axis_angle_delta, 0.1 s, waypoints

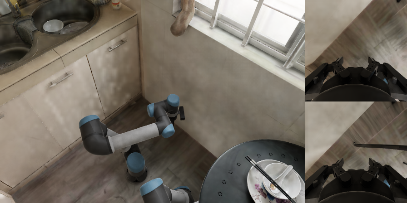R 325 -244 308, 0 1 -100, -66 -75 -1, 85. L 321 248 300, -2 0 -100, -67 -74 1, 85. Camera -330 -241 1693, 41 42 -81, 71 -70 0

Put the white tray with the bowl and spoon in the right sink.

left position: 0.9 -2.5 2.4; rotation: 0.29 -0.33 -0.90 6.7
